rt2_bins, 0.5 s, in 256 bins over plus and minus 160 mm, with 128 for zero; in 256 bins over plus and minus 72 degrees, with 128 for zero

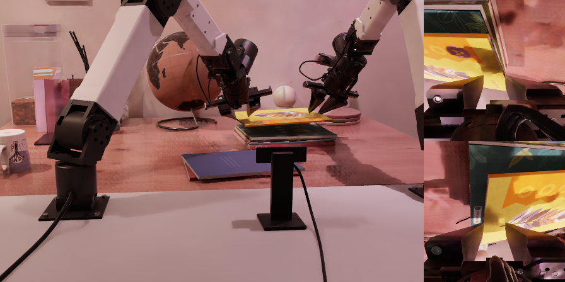R 517 -238 80, 53 34 -78, -26 94 23, 31. L 489 -29 75, 71 -23 -67, 10 97 -22, 30. Camera -699 153 296, 97 -8 -24, -9 -100 0

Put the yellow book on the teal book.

0 128 117 122 128 128 128 168 128 122 120 130 129 130 171
